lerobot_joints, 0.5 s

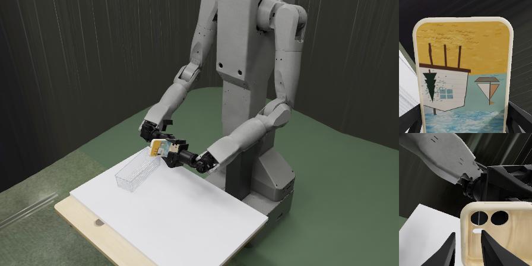R joints -11 -12 19 65 -12 45 72, 533 10 221, 4 99 9, 89 -8 45, 26. L joints 16 13 -18 -65 41 46 65, 601 20 252, 14 -99 1, -46 -6 89, 81. Torso joints -170. Base. Camera 1543 1090 1305, -61 -56 -56, -68 74 0
{"right_j1.pos": -11.2, "right_j2.pos": -11.8, "right_j3.pos": 19.3, "right_j4.pos": 65.1, "right_j5.pos": -12.2, "right_j6.pos": 44.7, "right_j7.pos": 71.8, "right_grip.pos": 29, "left_j1.pos": 16.4, "left_j2.pos": 13.4, "left_j3.pos": -17.8, "left_j4.pos": -64.7, "left_j5.pos": 40.8, "left_j6.pos": 46.1, "left_j7.pos": 64.6, "left_grip.pos": 90, "t1.pos": -170.0, "forward.pos": 0.0, "left.pos": 0.0, "turn_left.pos": 0.0}

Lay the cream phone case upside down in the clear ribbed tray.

{"right_j1.pos": -11.2, "right_j2.pos": -10.7, "right_j3.pos": 19.8, "right_j4.pos": 65.0, "right_j5.pos": -10.6, "right_j6.pos": 44.2, "right_j7.pos": 70.6, "right_grip.pos": 30, "left_j1.pos": 16.3, "left_j2.pos": 13.4, "left_j3.pos": -17.7, "left_j4.pos": -64.7, "left_j5.pos": 40.9, "left_j6.pos": 46.0, "left_j7.pos": 64.6, "left_grip.pos": 78, "t1.pos": -170.0, "forward.pos": -0.3, "left.pos": 0.0, "turn_left.pos": 0.0}
